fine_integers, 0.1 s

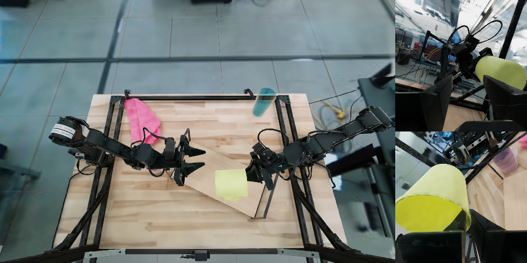R -128 -129 280, -28 91 -30, 63 -6 -77, 5. L -65 -2 291, 2 -97 25, -95 6 31, 43. Camera -262 10 937, 42 0 -91, 0 -100 -1
-12811,-12930,28020,-16827,-8428,-2223,486,-6517,-180,29104,11405,-8043,10670,4254

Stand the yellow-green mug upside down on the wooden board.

-8979,-13092,31050,-14223,-7377,-4829,0,-6528,-178,29104,11397,-8045,10664,4196
